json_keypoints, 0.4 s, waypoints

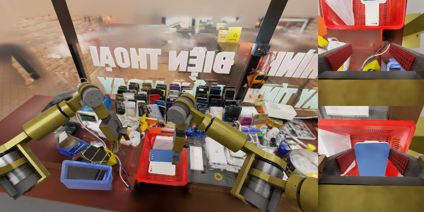R 487 -80 135, 1 6 -100, -99 10 0, 71. L 518 165 166, -3 -29 -96, -99 10 0, 82. Base. Camera 60 1 809, 77 0 -63, 0 -100 1
{"right": {"points": [485.9, -86.4, 255.0, 531.8, -84.3, 135.2, 441.7, -75.1, 135.1]}, "left": {"points": [521.6, 199.1, 280.6, 467.6, 170.0, 165.6, 568.7, 159.6, 165.7]}, "base": [0.0, 0.0, 0.000]}

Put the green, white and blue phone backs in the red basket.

{"right": {"points": [487.2, -84.2, 183.6, 528.0, -82.1, 64.0, 448.7, -75.1, 63.6]}, "left": {"points": [521.7, 199.1, 280.5, 467.1, 170.1, 165.6, 569.3, 159.8, 165.5]}}
